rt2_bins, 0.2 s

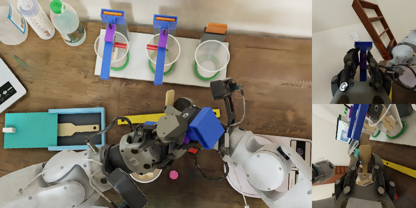R 366 -18 130, 42 86 -30, 35 -46 -81, 30. L 290 -45 350, 43 -80 42, -58 -60 -56, 19. Camera 227 -1 1007, 16 2 -99, 14 -99 0

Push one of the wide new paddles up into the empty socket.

0 132 119 133 152 138 114 215 128 129 128 128 128 128 255
